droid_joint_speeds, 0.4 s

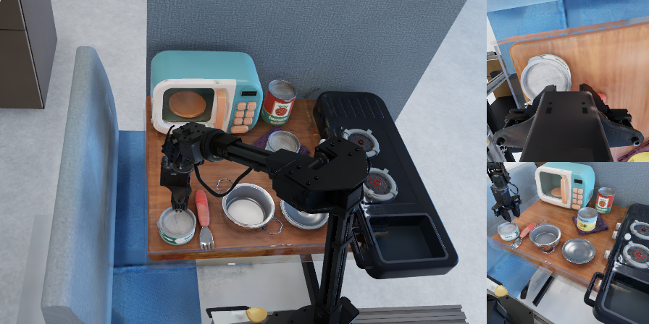R joints 36 14 16 2 58 -50, 267 191 63, 0 0 -100, 99 -11 0, 25. Camera -210 242 743, 63 -19 -76, -10 -98 17

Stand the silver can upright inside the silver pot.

[-0.01, 0.02, 0.03, 0.00, -0.05, -0.01, 0.49]
